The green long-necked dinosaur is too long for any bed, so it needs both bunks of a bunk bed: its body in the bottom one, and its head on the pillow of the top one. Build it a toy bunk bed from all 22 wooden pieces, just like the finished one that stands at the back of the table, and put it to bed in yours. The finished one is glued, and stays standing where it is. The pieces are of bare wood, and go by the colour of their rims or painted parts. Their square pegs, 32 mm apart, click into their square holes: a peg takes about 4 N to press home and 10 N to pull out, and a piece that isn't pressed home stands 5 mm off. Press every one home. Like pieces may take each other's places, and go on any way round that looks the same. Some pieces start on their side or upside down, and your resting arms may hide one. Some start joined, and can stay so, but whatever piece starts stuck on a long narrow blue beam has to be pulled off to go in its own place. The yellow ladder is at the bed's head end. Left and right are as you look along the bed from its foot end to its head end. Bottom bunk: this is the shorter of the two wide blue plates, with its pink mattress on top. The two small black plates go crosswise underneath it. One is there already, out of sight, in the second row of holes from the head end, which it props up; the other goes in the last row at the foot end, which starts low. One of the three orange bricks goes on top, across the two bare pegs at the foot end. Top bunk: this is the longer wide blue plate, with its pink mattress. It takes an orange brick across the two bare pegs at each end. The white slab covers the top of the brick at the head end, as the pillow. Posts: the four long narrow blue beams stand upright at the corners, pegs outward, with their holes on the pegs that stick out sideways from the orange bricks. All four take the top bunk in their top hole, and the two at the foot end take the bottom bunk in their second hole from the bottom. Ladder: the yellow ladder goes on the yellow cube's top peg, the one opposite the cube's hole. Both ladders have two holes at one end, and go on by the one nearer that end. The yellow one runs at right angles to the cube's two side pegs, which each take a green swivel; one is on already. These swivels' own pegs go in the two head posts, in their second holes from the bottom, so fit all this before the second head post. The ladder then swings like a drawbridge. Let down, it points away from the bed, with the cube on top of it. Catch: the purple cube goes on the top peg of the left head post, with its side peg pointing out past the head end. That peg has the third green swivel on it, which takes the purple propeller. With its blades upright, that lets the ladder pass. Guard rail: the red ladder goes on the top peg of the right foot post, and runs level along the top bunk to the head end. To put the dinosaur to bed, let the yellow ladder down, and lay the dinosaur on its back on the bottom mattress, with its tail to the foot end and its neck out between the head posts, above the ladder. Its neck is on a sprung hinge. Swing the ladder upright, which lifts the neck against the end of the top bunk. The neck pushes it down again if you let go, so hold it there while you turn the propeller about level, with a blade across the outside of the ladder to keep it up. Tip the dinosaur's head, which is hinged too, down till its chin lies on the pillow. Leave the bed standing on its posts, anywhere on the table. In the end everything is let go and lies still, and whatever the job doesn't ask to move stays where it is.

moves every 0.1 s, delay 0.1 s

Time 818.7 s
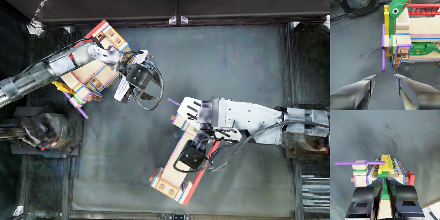C584 R522650255498600502587503450003 L489661278567565464549498587027

R491505486
R491506486
R492508487
R492509487
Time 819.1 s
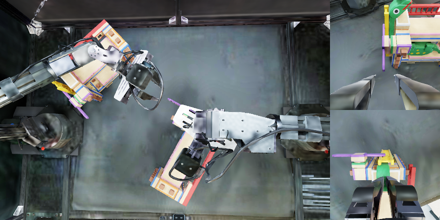C584 R520651252498600502587502450003 L489661278567565464549498587027

R492510488
R492509489
R494508491
R495508493
